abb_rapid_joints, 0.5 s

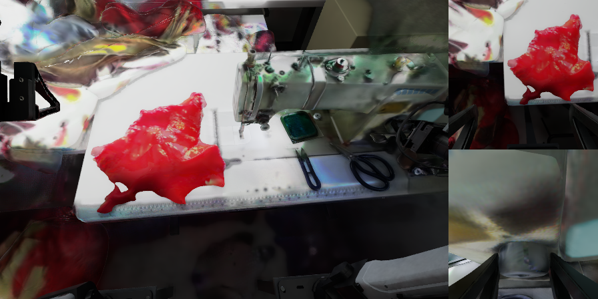R joints -54 103 60 -7 -52 -28, 351 -487 119, 87 14 -48, 3 -97 -24, 52. L joints 12 77 99 -85 6 10, 274 270 312, 46 -1 -89, 0 -100 1, 98. Camera 52 1 564, 48 -6 -87, -6 -100 3
T_ROB_R: MoveAbsJ [-54.3,103.4,60.0,-6.7,-51.8,-27.5], vmax, fine, tool0;
T_ROB_R: g_MoveTo 51.9;
T_ROB_L: MoveAbsJ [12.1,77.2,98.7,-84.9,6.1,10.5], vmax, fine, tool0;
T_ROB_L: g_MoveTo 98.2;

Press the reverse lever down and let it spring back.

T_ROB_R: MoveAbsJ [-50.4,96.1,47.6,11.0,-39.0,-38.5], vmax, fine, tool0;
T_ROB_R: g_MoveTo 37.9;
